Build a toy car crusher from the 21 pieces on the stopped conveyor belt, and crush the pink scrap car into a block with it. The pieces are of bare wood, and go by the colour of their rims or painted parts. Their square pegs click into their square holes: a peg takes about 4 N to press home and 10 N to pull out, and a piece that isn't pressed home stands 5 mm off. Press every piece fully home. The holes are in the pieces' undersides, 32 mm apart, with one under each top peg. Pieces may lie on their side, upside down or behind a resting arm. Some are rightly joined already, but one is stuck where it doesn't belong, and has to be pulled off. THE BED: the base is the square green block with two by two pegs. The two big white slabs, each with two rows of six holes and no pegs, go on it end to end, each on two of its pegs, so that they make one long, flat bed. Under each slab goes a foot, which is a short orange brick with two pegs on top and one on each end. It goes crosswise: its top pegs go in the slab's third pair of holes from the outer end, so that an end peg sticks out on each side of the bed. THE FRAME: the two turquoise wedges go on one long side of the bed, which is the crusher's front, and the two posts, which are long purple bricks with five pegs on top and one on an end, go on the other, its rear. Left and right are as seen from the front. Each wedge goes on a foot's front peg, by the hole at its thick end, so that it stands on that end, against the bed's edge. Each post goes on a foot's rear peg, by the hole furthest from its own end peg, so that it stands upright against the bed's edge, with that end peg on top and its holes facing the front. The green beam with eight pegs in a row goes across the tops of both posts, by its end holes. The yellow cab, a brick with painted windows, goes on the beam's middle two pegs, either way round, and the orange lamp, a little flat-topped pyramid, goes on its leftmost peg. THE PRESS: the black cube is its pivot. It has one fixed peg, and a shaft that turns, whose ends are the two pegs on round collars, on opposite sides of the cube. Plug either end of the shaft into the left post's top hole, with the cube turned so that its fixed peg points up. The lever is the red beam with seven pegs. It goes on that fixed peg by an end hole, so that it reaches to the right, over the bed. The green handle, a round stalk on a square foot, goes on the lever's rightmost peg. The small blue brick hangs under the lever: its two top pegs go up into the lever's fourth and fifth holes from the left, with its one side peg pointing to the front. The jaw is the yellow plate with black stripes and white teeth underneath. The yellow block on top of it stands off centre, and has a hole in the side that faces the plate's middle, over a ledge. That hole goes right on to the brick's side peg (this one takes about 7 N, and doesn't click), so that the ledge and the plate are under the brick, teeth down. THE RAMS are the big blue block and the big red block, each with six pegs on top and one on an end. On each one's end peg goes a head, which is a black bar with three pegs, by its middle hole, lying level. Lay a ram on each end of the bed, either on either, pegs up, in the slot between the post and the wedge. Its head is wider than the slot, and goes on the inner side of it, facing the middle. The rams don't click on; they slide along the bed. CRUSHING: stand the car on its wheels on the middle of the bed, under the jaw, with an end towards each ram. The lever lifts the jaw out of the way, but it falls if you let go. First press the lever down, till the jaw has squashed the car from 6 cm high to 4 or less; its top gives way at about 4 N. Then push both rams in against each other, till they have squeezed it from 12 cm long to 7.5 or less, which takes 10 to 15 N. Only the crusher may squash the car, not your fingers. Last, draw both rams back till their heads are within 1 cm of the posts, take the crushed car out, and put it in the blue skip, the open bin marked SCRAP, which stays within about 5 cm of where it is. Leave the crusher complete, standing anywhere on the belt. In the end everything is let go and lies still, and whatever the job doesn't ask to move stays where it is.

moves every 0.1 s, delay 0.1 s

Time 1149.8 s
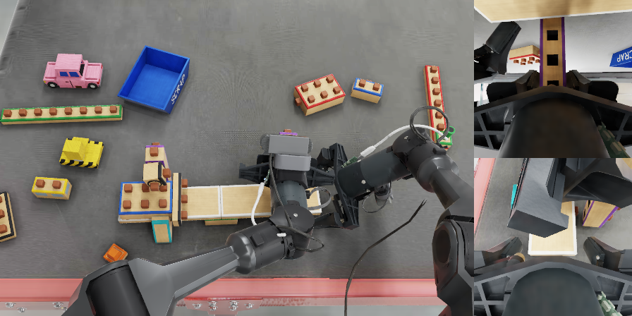C563 R542704334437578497494499600084 L527685354506549587400499508031

L497490502
L498492501
L498495501
L498496501
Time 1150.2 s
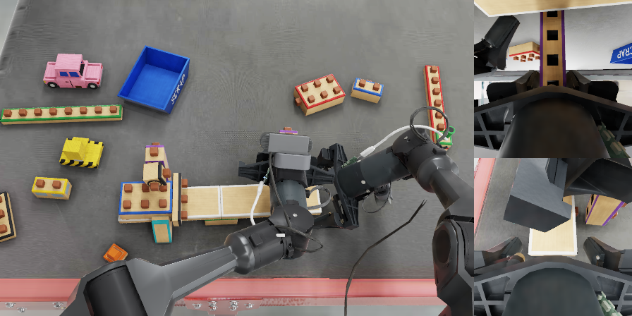C563 R542704334437578497494499600084 L527683354507547588400499508031

L498496501
L498496501
L498496501
L498496501
L498497501
L498499501
hold
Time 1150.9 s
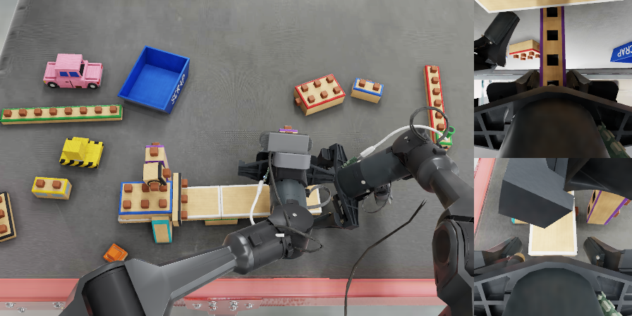C563 R542704334437578497494499600084 L527682354507547588400499508031

hold
hold
R500500501500500500460
R500500501500501500460
R500500501500501500460
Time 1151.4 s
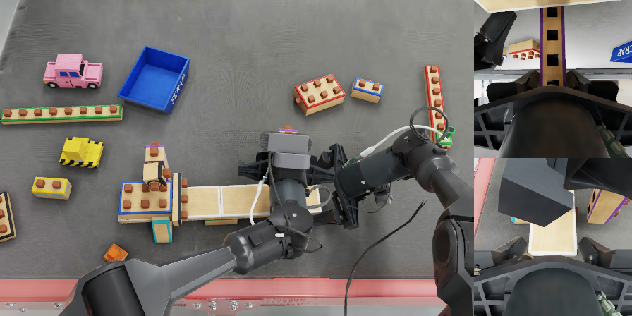C563 R542704334437578497494499600067 L527682354507547588400499508031

R500500501500500500460
R500500501500500500460
R500500501500500500460
R500501501 L500503499501500501490
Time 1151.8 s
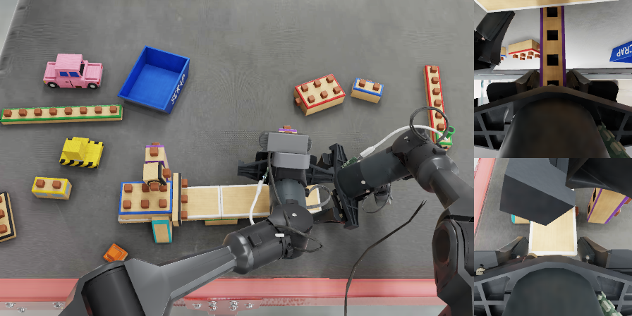C563 R542704334437578497494500600063 L526682354506547588400499508031

R500502500 L499505497
R500502500 L499509495502500501490
R500502501 L499512492503501501490
R500502501 L501510491503501501490
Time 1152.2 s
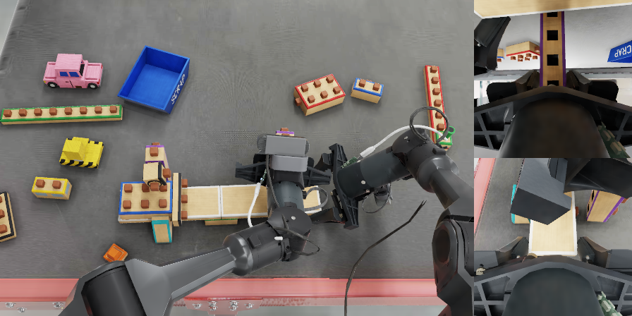C563 R542704334437578497494500600063 L525684354505546589400498507031

R501502501 L502508492
R501502501 L503504492
R501502502 L503503491
R500501504501501500490 L504503491499501500490
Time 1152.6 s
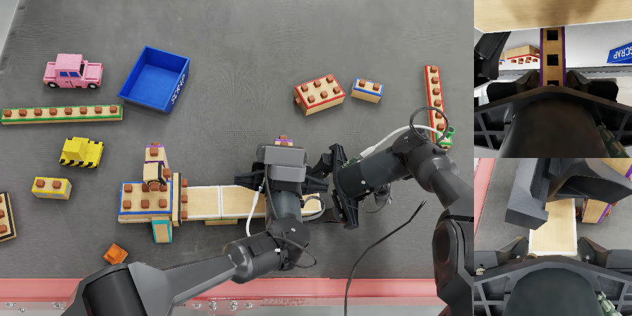C563 R542704334437578497494500600063 L525687352505544590400497508031

R500501506 L504502491
R501501506502502500490 L500505493498500501490
R501500507 L497509495498499502490
R502501507502502499490 L492511497498497503490
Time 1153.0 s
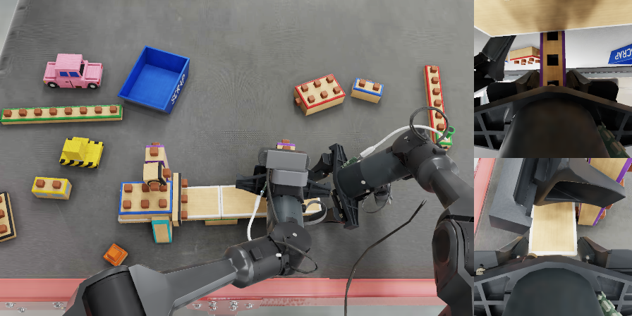C563 R542704334437578497494500600063 L526687350506544590400497509031

R503501508502502499490 L488511499498496504490
R505502508502503498490 L485511500499495504490
R506502509503503498490 L483511501499495505490
R506502509503503498490 L484511501499495506490
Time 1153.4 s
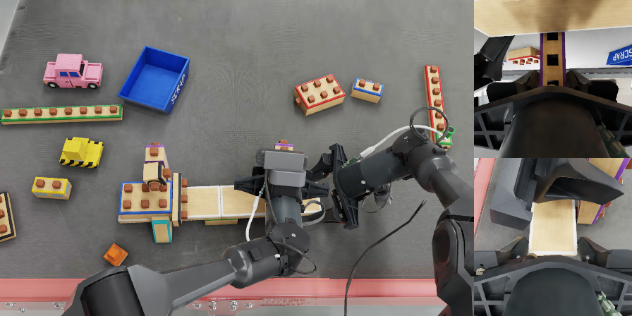C563 R542704334437578497494500600063 L525687350506544590400499507031

R507503509503503497490 L483510501499495507490
R508503510503503497490 L482510502499495508490
R506503509503503497490 L485510501499496507490
R505502509503503498490 L489510499499497506490
R504502509502503498490 L491509499499498505490
R504502508502503498490 L491509499499498505490
R505502509502503498490 L490509500499498506490
R505502509502503498490 L490509500499497506490
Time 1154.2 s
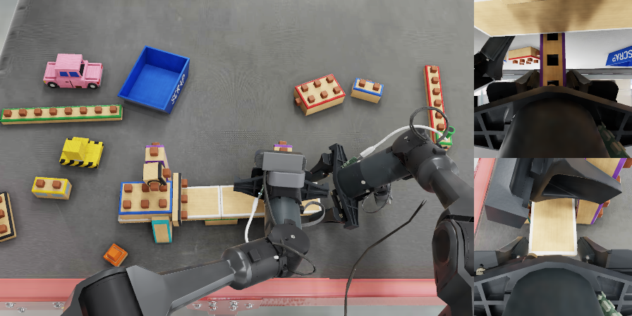C563 R542704334437578497494500600063 L525687350506544589400499507031

R504502508502503498490 L490509500499497506490
R504502509502503498490 L490509501499497506490
R505502509502503498490 L489509501499497506490
R505502509502503498490 L489509501499497506490
R504502509502503498490 L490509501499497506490
R504502509502503498490 L490509501499497506490
R505502509502503498490 L490509501499497506490
R505502509503503498490 L490509501499497506490
R504502508502503498490 L490509501499497506490
R505502508502503498490 L490509501499498506490
R505502509502503498490 L491508500499498505490
R505502509502503498490 L491508500499497504490
R505502509502503498490 L491508500499497504490
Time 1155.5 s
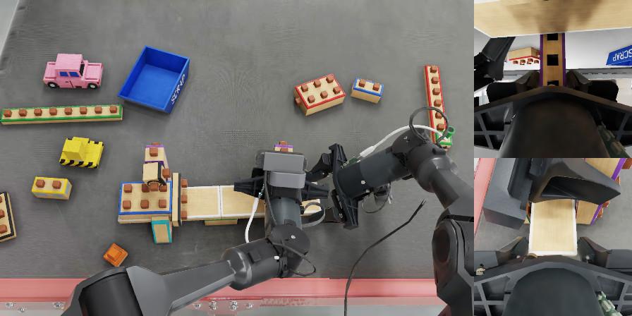C563 R542704334437578497494500600063 L525687349506544589400498508031

R505502509502503498490 L491508500499498504490
R505502508502503498490 L491508500499498504490
R505502508502503498490 L491508500499497504490
R504501507502502499490 L492508500499497504490
R504501507502502499490 L491508500499498504490
R504501507502502498490 L491508500499498504490
R504501507502502499490 L491508500499497504490
R504501507502502499490 L492508500499497504490
R504501507502502498490 L492508500499498504490
R504501507502502499490 L491508500499498504490
R504501507502502499490 L491508500499497504490
R504501507502502498490 L492508500499497504490
R504501507502502498490 L491508500499498504490
R503501508502503499490 L495507499498499503490
R503501508502503499490 L499507497497499502490
R503501508502502499490 L499506497497499502490
R503500509503503499490 L499507497496499500490
R502500509503503499490 L499507498495498498490
R502500509502503499490 L501507497494497500490
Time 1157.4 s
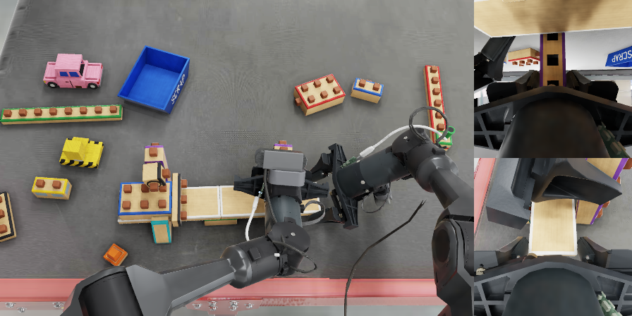C563 R541704334437578497494500600063 L525688350506546589400498507031

R503500509502504499490 L503506497493496501490
R502500509503503499490 L502506497493495499490
R502500509503503500490 L502506496493496497490
R502500509502503500490 L504506496494497498490
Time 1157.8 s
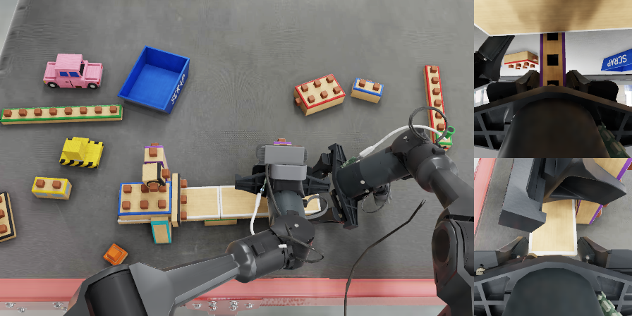C563 R541704334437578497494500600063 L524688350501551586400499502031

R501500509502503500490 L506505495494496500490
R501499508502503500490 L507505494494497498490
R501499508502503500490 L507505494495498496490
R501500509502503500490 L506505493496500497490
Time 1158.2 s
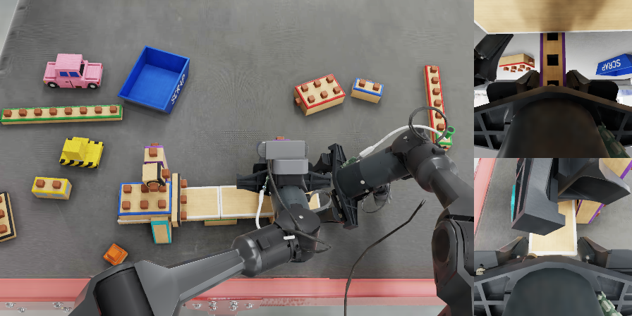C563 R541704334437578497494500600063 L524688351497555584400499497031

R502500509502503500490 L506505493497500499490
R501500509502503500490 L507504493
R501500509502503500490 L507504493
R502500509502503500490 L507504493
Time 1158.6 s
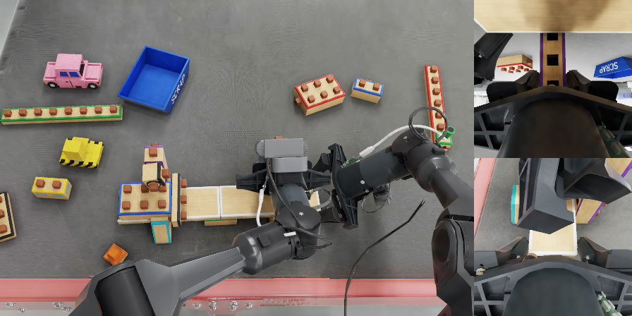C563 R541704334437578497494500600063 L523688351495556583400500495031

R502500509502503500490 L507504493
R501500509502503500490 L507504493
R502500509502503500490 L507504493
R502500509502503500490 L507504493
R502500508502503500490 L507504493
R502500509502503500490 L507504493
R502500509502503500490 L507504493
R501499509502503500490 L507504493
R502500508502503500490 L507503494
R502500508502503500490 L506503495
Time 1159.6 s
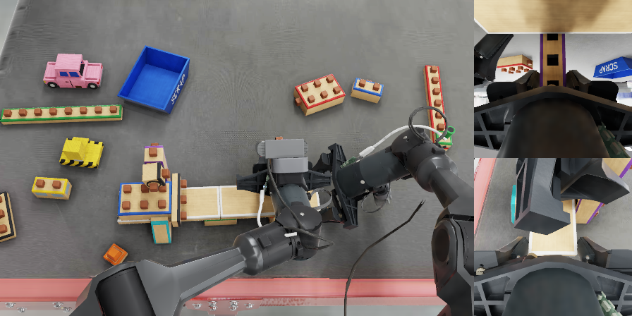C563 R541705334437578496494500600063 L524688350495556583400499495031

R502499509503503500490 L505503497
R502499509503503499490 L505503497
R502500509503503499490 L505503497
R501500509503503500490 L505503497
R502500509503503500490 L505503497
R502500508503503499490 L505503497
R502500509503503499490 L505503497
R502500509503503500490 L505503497
R502500509503503500490 L504503498
R502499509503503499490 L504502498
R502500509503503499490 L504502498
R502500509503503500490 L504502498
R502500509503503500490 L504502498
R502500509503503499490 L504502498
R502500509503503499490 L504502498
R502499509503503500490 L504502498
R502500509503503500490 L503502498
R502500509503503499490 L502502498
R502500509503503499490 L502502498
R502500509503503500490 L502502498
R502499509503503500490 L502502498
R502500509503503499490 L502502498
R502500508503503499490 L502502498
R502500509503503500490 L502502498
R502500509503503500490 L502501498
R502500508503503499490 L502501499
R502500509503503499490 L502501499
R502500509503503499490 L496495500502499501490
R502499509503503499490 L490489501504498503490
R503499514505504499490 L493493497502498502490
R504498519506506499490 L497498493499499501490
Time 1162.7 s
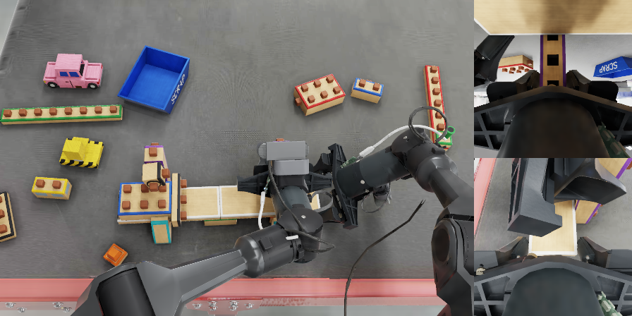C563 R541705334437578496494500600063 L524688350495556583400499495031

R503498518506506499490 L497498494
R503498518506506499490 L496497494
R502499510503503499490 L493491501503498502490
R501501502501500499490 L490485507506498503490
R500501497499499500490 L488481512507498503490
R499502492497497500490 L486478516509498504490
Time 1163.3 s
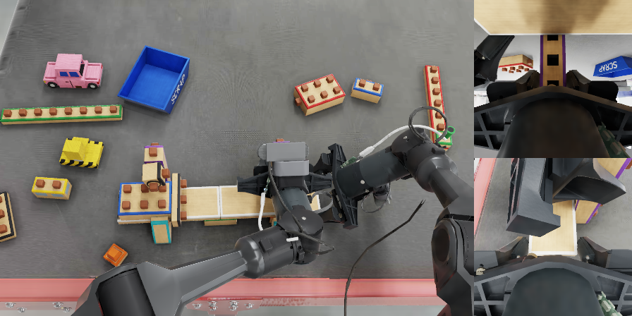C563 R541705334437578496494500600063 L524688350495555583400499495031

R499503488496496500490 L483474520510497504490
R499503484495495500490 L482471523511497505490
R499503483495494500490 L481470524511497505490
R498503482494494500490 L481470524511497505490
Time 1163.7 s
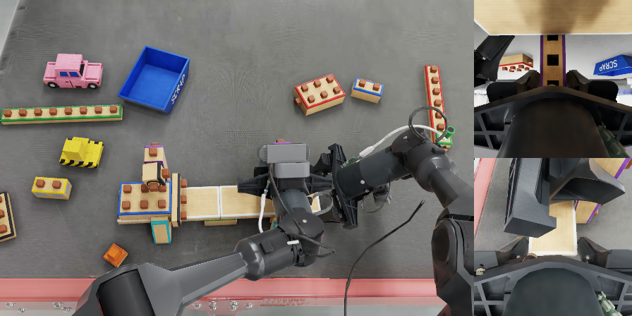C563 R541705334437578496494500600063 L524688349495554584400498495031

R498503482494494500490 L480470525511497505490
R499503485495495500490 L482472523510497505490
R500503488496496500490 L483474521509497504490
R500502490497497500490 L484476519508497504490
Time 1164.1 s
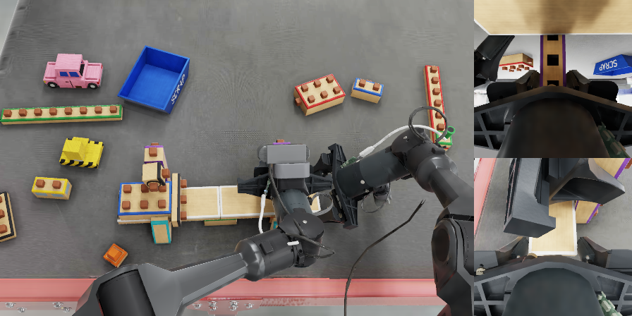C563 R541705334437577496494500600063 L524688349495553584400499495031

R500502491497497500490 L485477517507497504490
R500502493498498500490 L485479516507497504490
R500502495 L486480515506498503490
R500502494 L486479515506498503490
R500502494 L486480515506498504490
R500502494 L486479515506498504490
R500502494 L486479515506498503490
R500502494 L486480515506498504490
R500502495 L486479516506498504490
R500502495 L486479516506498503490
R500502495 L486479515506498504490
R500502495 L486480515506498504490
R500502495 L486479515506498504490
R500502495 L486479515506498504490
R500501495 L486480515506498504490
R499501495 L486479515506498503490
R499501496 L486479515506498503490
R499501496 L486480515506498504490
R499501496 L486479515506498504490
R499501496 L486479515506498503490
R500500500500500500490 L500500500500500500490
hold
L499497502
L498497502
L497495504
R499501500 L496493505
R498501500501501500490 L495491507
R499500501 L495490507
L494489508501500500531
L493486510502500501531
L493486510502499501525
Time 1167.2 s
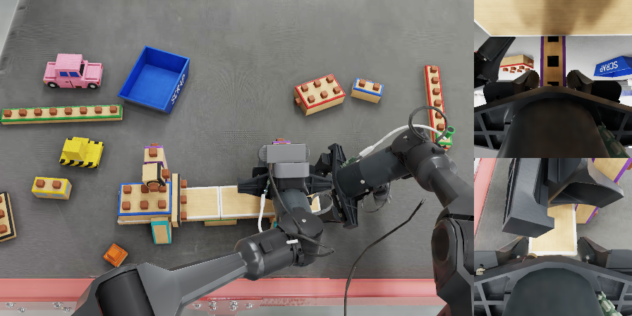C563 R541705334437577496494500600063 L524689348496556583400499496046

L489481516504498501507
L487479519505497500500
L487479520506497500500
L487479520506496499500
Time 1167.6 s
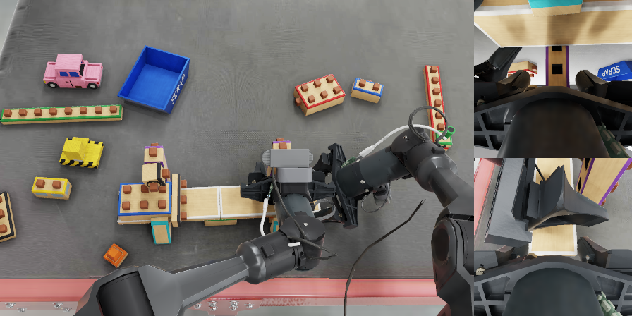C563 R541705334437577496494500600063 L526691347497558582400498498062

L487478520506496499500
L487478520506497500500
L487478520506497500500
L487478520506497500500
L487479520506496499500
L487479520506497499500
L487479520506497500500
L487479520506497500500
L487478520506496500500
R500500500500500500490 L500500500500500500500
hold
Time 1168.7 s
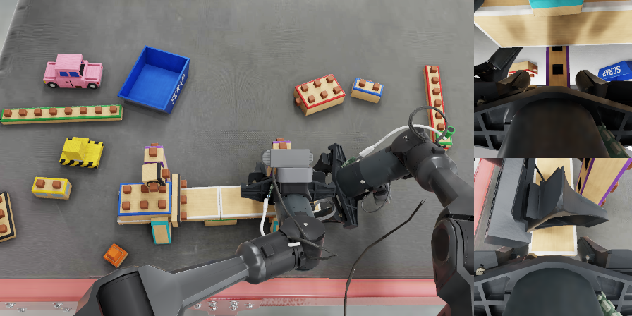C563 R541705334437577496494500600063 L526691346498558581400498498062

L497497504
L492491513503498501500
L491488516504498500500
L491487517505498500500
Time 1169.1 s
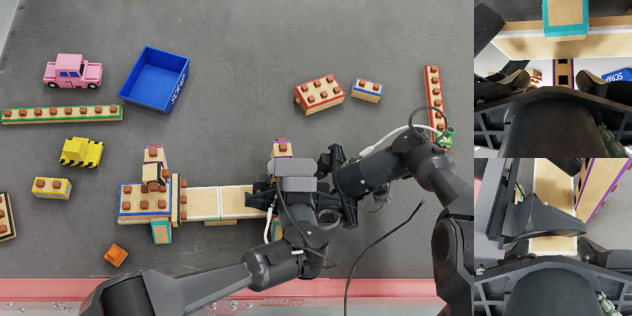C563 R541705334437577496494500600063 L528694342499561579400498500062

L491487518505498500500
L491486518505497500500
L491485518505497500500
L491485518505497500500
L488480515505499500500
L484475511504500500500
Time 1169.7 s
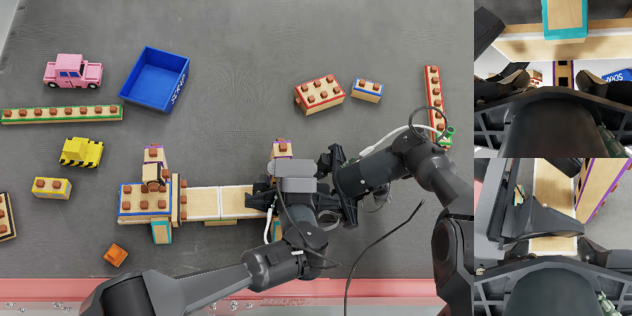C563 R541705334437577496494500600063 L528694342499561579400498501062

L481470502502503500500
L479463495501505499500
L482466490499505499500
L486473489498504499500
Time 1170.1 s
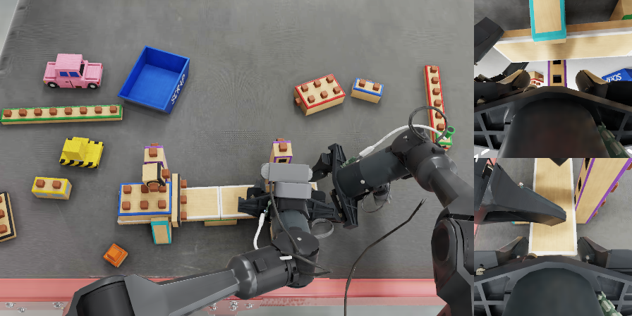C563 R541705334437577496494500600063 L525691336504564577400498506062

L488480492498502500500
L490484496498501501500
L490486500499500501500
L489487503500499501500
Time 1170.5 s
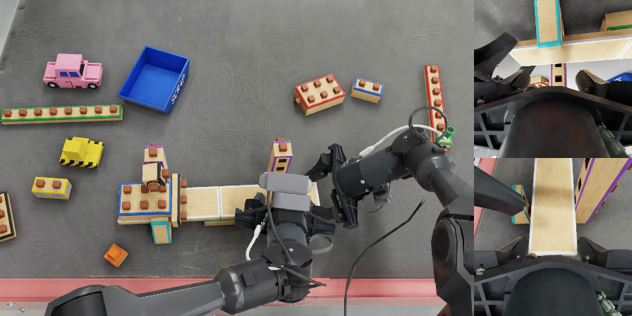C563 R541705334437577496494500600063 L526689328509569571401500512062

L488487506500498501500
L488487511502497501500
L488487512502497501500
L489487511502497501500
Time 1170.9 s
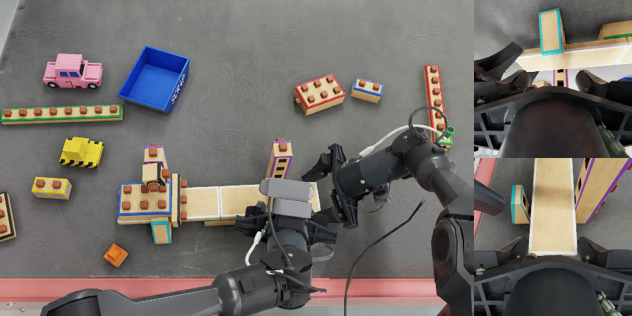C563 R541705334437577496494500600063 L526689324509572568401500514062

L489487510501497501500
L489487509501498501500
L489487512502497500500
L490486515503497500500
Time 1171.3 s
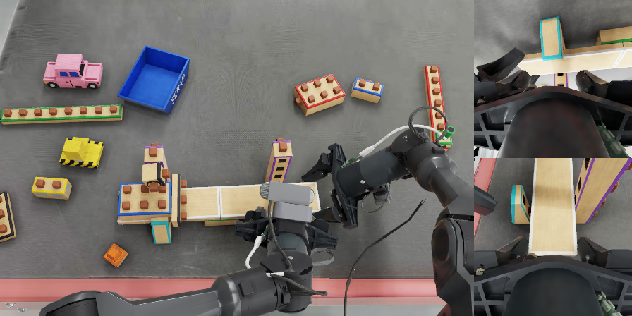C563 R541705334437577496494500600063 L526689321509574566401499515062

L489487518504497500500
L489487518504497500500
L490487518504497500500
L490486519504497500500
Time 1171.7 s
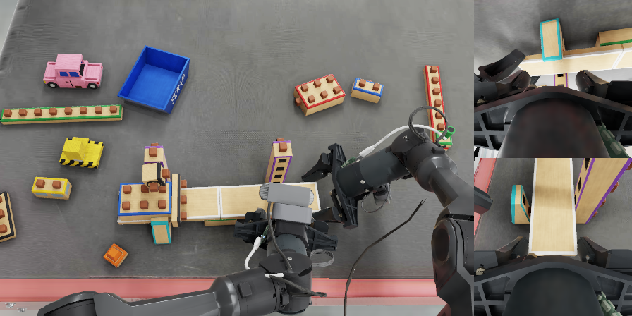C563 R541705334437577496494500600063 L525689321509575566401499515062

L490486519504497500500
L490486519504497500500
L491486519504497500500
L491486519504496500500
L492488517504497500500
